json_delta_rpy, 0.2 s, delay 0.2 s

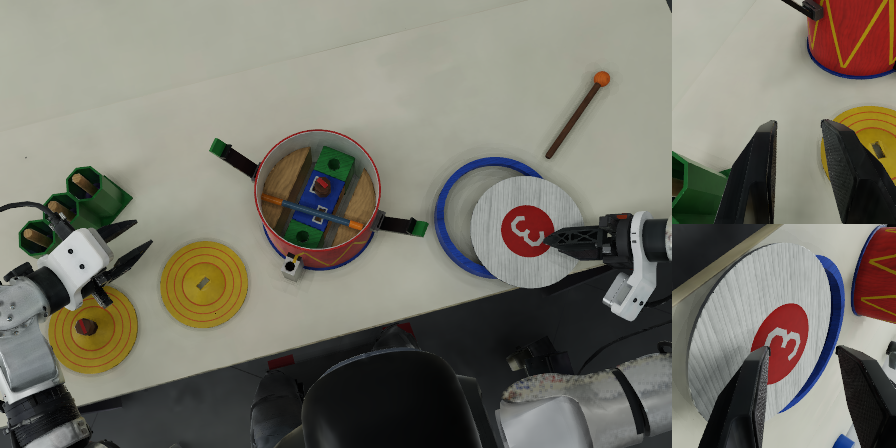R 181 -281 73, 27 70 -66, 25 61 75, 36. L 302 218 117, 42 -76 -49, -91 -39 -17, 24. Camera 86 30 932, 21 -5 -98, -24 -97 0

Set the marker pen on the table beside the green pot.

{"right": {"position": {"x": 9.5, "y": 9.9, "z": -0.9}, "rotation": {"roll": -2.8, "pitch": -1.3, "yaw": 3.0}}, "left": {"position": {"x": 4.9, "y": -14.7, "z": 7.9}, "rotation": {"roll": 2.5, "pitch": 0.1, "yaw": -3.8}, "grip": 0.29}}
